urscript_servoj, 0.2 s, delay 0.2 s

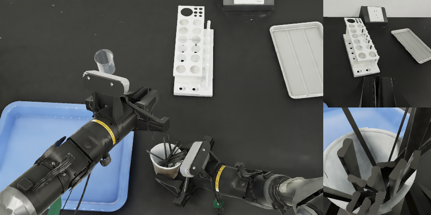R joints 31 119 -43 -44 -51 18, 311 22 44, 37 83 -41, 91 -41 -2, 55. L joints -32 84 -55 22 3 -39, 372 61 241, 79 -46 -42, -39 -89 23, 3. Camera 5 -3 862, 48 5 -87, 4 -100 -4
servoj([0.5352, 2.0699, -0.7433, -0.7651, -0.8830, 0.3171]) # right
rq_move(112) # right
servoj([-0.5559, 1.4651, -0.9551, 0.3784, 0.0437, -0.6724]) # left
rq_move(248) # left

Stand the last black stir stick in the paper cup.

rq_move(114) # right
servoj([-0.6418, 1.5141, -0.8265, 0.3867, -0.3050, -0.3903]) # left
rq_move(253) # left
